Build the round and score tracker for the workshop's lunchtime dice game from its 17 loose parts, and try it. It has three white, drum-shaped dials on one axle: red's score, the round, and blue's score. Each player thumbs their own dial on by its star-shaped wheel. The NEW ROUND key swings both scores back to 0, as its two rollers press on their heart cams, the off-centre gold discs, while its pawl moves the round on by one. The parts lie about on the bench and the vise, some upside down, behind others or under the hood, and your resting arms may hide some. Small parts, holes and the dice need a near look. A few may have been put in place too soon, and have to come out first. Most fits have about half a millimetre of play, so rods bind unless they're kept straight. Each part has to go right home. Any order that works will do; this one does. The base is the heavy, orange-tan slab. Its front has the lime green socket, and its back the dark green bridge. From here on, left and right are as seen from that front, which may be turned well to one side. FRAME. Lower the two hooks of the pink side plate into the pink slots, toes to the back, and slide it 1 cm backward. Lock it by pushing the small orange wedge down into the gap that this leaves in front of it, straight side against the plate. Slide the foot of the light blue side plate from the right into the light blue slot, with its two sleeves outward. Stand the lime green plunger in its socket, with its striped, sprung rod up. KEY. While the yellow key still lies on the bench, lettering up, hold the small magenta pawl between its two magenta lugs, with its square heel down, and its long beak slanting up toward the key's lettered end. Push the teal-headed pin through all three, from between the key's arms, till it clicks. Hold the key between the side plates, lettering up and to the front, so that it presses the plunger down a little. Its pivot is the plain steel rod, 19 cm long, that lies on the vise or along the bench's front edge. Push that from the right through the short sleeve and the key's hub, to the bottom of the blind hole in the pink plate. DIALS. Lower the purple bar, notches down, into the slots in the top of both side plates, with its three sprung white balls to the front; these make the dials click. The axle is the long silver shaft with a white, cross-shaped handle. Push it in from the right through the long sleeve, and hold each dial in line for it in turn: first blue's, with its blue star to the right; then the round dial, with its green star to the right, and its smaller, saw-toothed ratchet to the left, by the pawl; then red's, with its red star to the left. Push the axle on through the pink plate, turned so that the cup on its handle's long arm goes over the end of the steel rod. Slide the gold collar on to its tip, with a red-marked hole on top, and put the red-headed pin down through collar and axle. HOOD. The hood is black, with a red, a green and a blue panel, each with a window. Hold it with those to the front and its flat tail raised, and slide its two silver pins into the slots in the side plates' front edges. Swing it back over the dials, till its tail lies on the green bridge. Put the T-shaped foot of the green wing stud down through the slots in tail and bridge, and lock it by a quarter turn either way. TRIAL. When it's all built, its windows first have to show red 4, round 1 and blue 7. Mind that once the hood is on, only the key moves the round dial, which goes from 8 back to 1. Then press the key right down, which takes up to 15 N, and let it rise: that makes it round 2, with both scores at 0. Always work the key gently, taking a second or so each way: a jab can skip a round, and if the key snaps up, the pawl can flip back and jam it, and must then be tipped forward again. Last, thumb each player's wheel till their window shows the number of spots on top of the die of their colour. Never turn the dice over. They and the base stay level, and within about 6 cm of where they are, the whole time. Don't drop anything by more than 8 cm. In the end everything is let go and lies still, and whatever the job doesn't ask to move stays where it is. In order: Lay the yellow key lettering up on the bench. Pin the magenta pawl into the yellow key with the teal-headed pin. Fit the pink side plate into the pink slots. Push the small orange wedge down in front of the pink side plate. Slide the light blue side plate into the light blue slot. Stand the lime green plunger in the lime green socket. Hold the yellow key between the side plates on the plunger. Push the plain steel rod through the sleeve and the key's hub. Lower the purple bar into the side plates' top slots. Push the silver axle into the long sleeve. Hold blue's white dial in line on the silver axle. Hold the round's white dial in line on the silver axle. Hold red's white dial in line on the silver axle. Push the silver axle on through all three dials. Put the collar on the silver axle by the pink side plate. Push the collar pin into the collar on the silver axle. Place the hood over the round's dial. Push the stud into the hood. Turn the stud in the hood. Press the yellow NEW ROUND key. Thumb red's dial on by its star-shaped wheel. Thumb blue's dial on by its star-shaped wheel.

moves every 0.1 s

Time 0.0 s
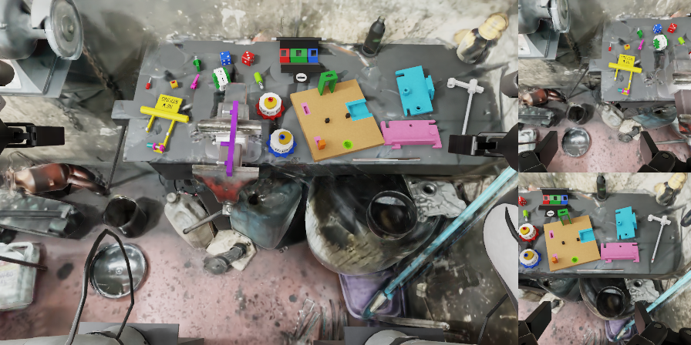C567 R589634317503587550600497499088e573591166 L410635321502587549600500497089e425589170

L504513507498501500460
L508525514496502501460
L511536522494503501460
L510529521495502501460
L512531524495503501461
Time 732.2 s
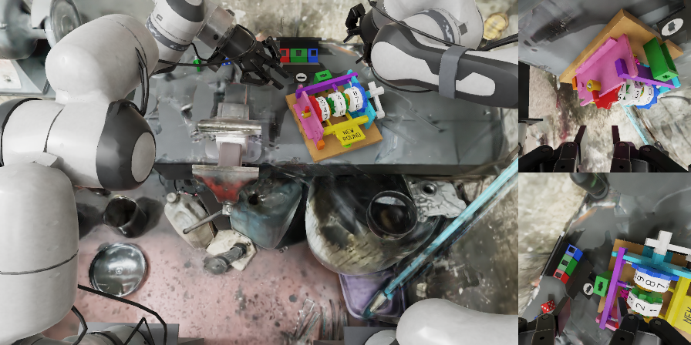C567 R557678403486593533553535423054e606584274 L516691390581548467548478585030e436613305

R484516523496484496500 L477461496510497475500
R485516522496485496500 L477461495510498475500
R484517522496485496500 L477460494510498475500
R484518522496485496500 L476460495510498475500
R484520522496485496500 L476460496510498474500
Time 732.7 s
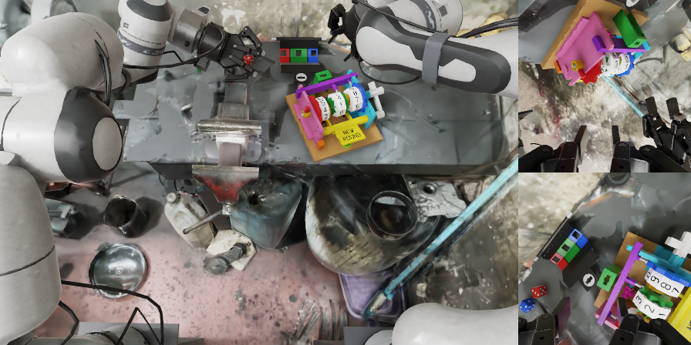C567 R549682407485595526568529433054e605591282 L508681391593527473537454581030e426609304

R485521522496485495500 L475460498510498474500
R486523521496485495500 L475460499510498474500
R487524521495485495500 L475461501510497474500
R488526521495485495500 L475462502510497474500
R488528521495484495500 L475464503510498474500
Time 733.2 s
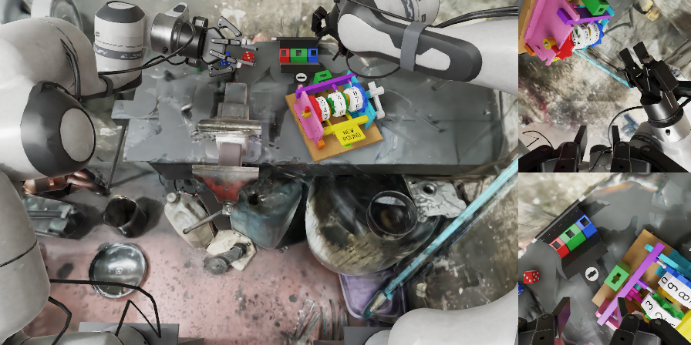C567 R542687411486597518581522445054e600598291 L499669392597503477519435573030e417610304

R486532522495482494500 L475465504510498473500
R485537522494481494500 L474465506510498473500
R484542522494479493500 L481473507507498480500
R485546521493478492500 L488481507504499486500
R488547520494479493500 L494487506502499491500
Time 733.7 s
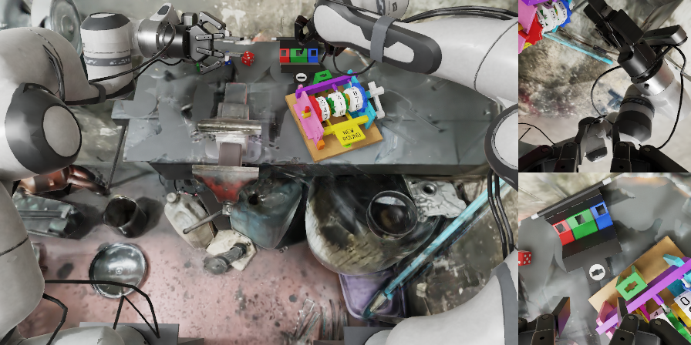C567 R535696414490599509593512466054e592609300 L492662392596484478503426567030e411614305

R491546518494481493500 L497488505501500494500
R496543516495484494500 L498489505501500495500
R500540514495486494500 L496490504500500496500
R502537512496487495500 L496493504500500497500
R504535511496488495500 L497496502
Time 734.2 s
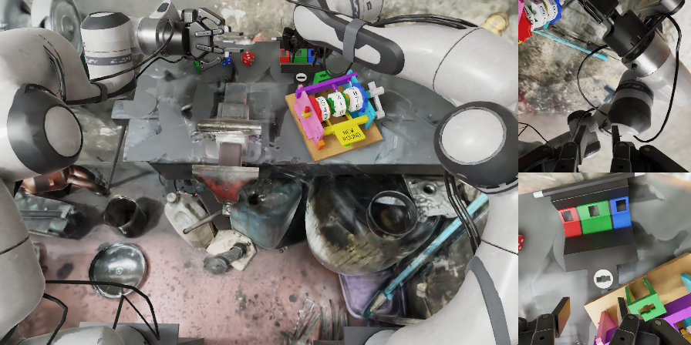C567 R530706417494600503599506485054e583620306 L492659393596481478500425566030e411615306

R505534509496489495500 L498499501
R506532508496491495500
R506530507497492495500
R506526506498495495500
R507525504498495495500
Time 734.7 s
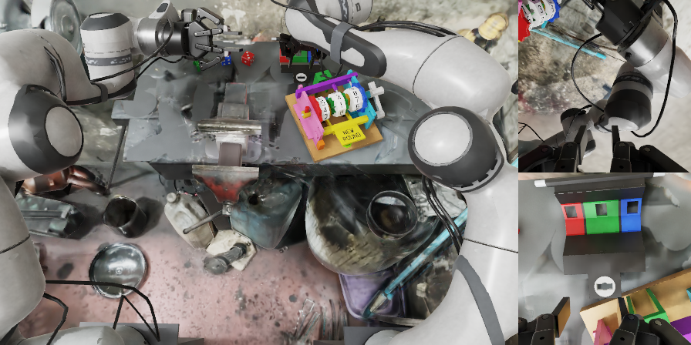C567 R529711418497600500600503495054e577627308 L491659393595480478499425566030e410616306

R508525503498495495500
R509525503497495495500
R509526503497494495500
R509525503498495496500
R508523502498497496500
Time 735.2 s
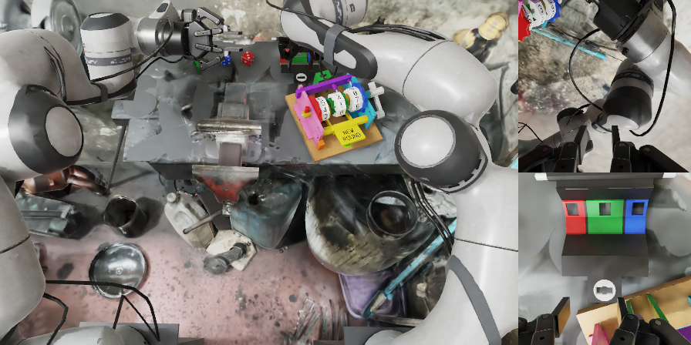C567 R529713419498600498600502500054e574630308 L491659393595480478500425566030e410616306

R509521502498498496500
R510519501498499496500
R509518501499499497500
R509517501499499497500
R508515501
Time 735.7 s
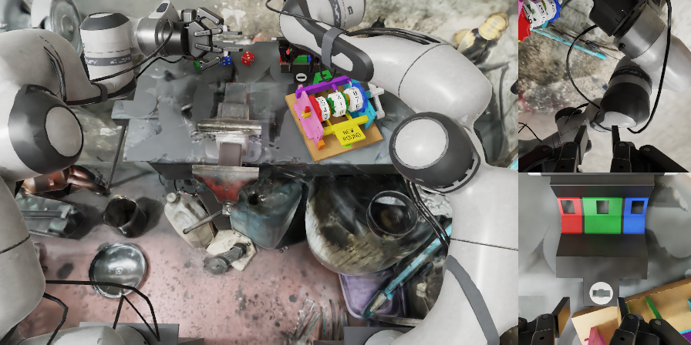C567 R530717419500600497600500501054e572632309 L491659393595480478500425567030e410616306

R505510502
R503504502
hold
R500497501
R500497500
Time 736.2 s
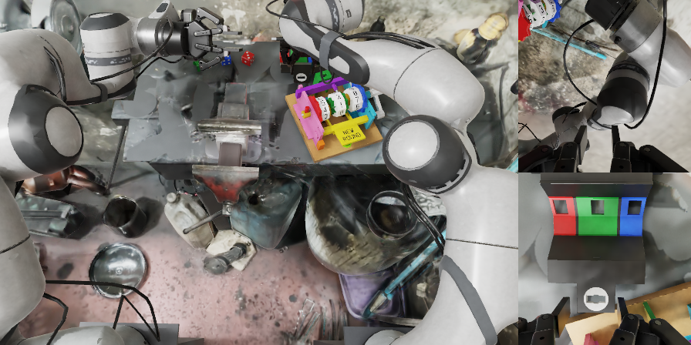C567 R531719419501600497600499501054e571635309 L491659393595480478500425567030e410616306

R500498499
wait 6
R500499498
R500499498
hold
hold
hold
hold
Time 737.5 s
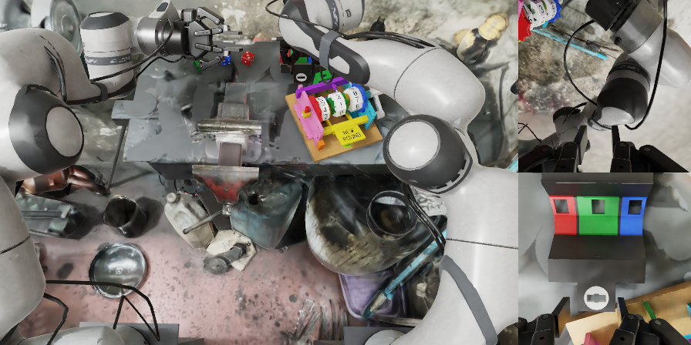C567 R531719419501600497600499502054e571634309 L491659393595480478500425566030e411616306

hold
hold
hold
R498501500
R498501501
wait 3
R499503502
R499506502
R499509502
R499512502
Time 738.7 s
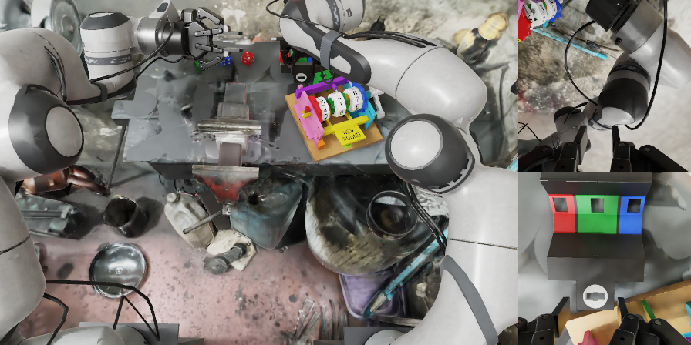C567 R532719419502600497600499502054e572634309 L491659393595480478500425567030e411615306

R500514502
R500516503
R500517504
R500517505
R500517506
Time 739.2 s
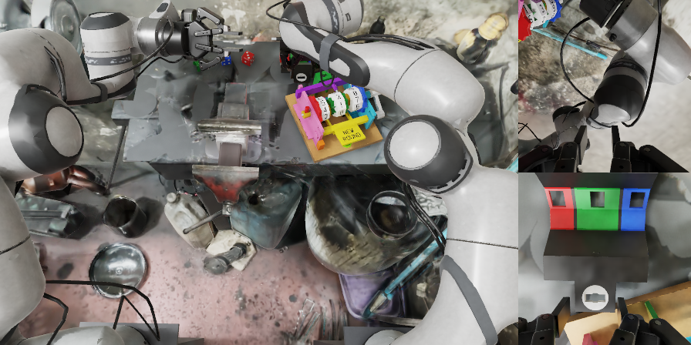C567 R532722418501600495600499502055e572635309 L491659393595480478500425567030e411615306

R501517506
R501517506
R501517506
R501514506
R501511507
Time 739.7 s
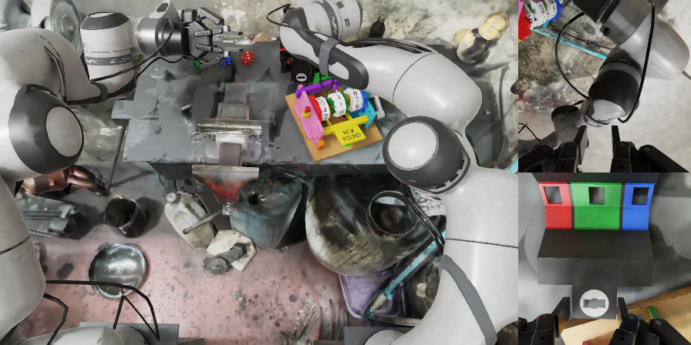C567 R532725417501600495600499502055e572637309 L491659393595480478500425567030e411615306

R501509507
R501508507
R501507507
R501507507
R501507506
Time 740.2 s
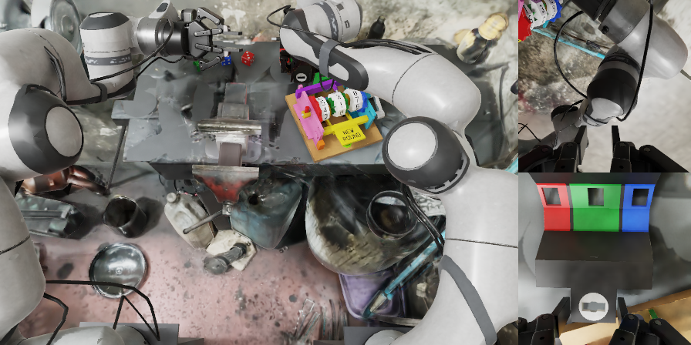C567 R532726418501600496600500502055e572637309 L491659393595480478500425567030e411615306

R500505505
R500503504
R499500503
R499499502
hold
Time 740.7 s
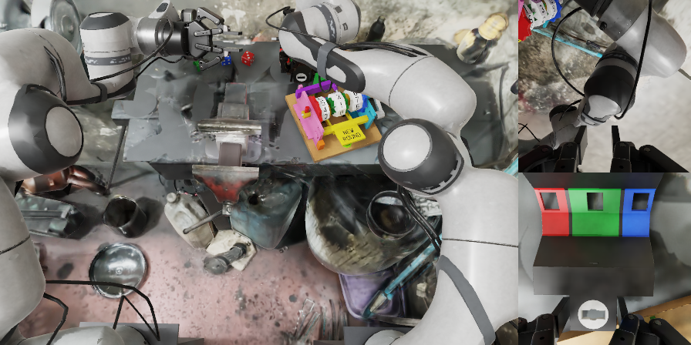C567 R532727419501600497600499501055e571639309 L491659393595480478500425567030e411615306

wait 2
R501500498
R501500498
R501500498
R501500498
R501500498
R501500498
R501500498
R501500498
R501500498
R501500498
R501500498
R501500498
R500499498499500500460
